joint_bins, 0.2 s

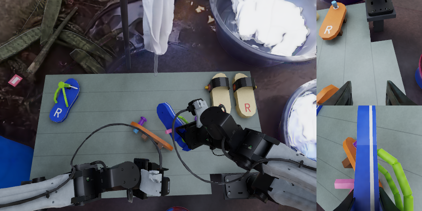R joints 49 66 30 -13 -8 37, 183 -90 242, 33 59 -74, 35 -80 -48, 20. L joints -79 79 26 18 9 13, 42 -28 240, 0 -83 -56, -99 7 -11, 37. Camera 55 3 883, 31 -3 -95, -3 -100 2

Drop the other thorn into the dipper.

128 128 128 128 128 128 0 140 122 130 126 122 132 95
